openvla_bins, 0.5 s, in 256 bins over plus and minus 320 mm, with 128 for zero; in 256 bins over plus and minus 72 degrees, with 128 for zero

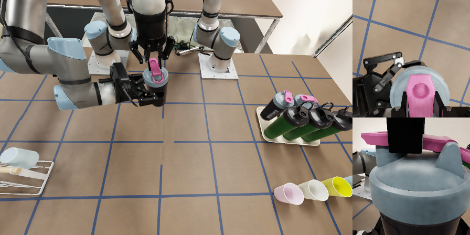R -67 -121 583, 85 -22 48, 44 79 -42, 78. L -74 -175 500, -6 50 87, 95 -24 20, 33. Camera 709, 6 -50 -86

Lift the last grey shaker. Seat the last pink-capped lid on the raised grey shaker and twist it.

128 128 128 128 128 128 108 129 128 128 126 146 160 0
